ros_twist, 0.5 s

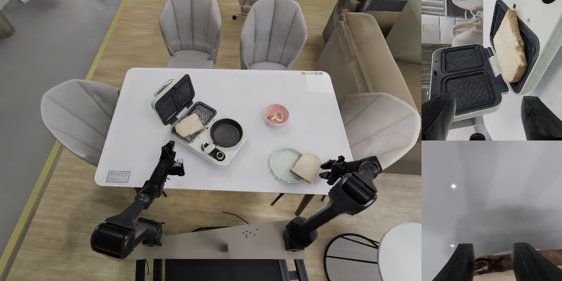R 275 -465 42, 20 40 -89, -85 53 4, 31. L 316 223 168, 93 -20 -31, -31 5 -95, 54. Camera -102 28 1035, 47 3 -88, 3 -100 -2

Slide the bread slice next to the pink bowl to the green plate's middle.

right_twist: {linear: {x: 0.034, y: 0.065, z: -0.007}, angular: {x: -0.10, y: -0.07, z: 0.06}}
right_gripper: {position: 0.030}
left_twist: {linear: {x: -0.001, y: -0.001, z: 0.001}, angular: {x: 0.00, y: 0.00, z: -0.01}}
left_gripper: {position: 0.055}
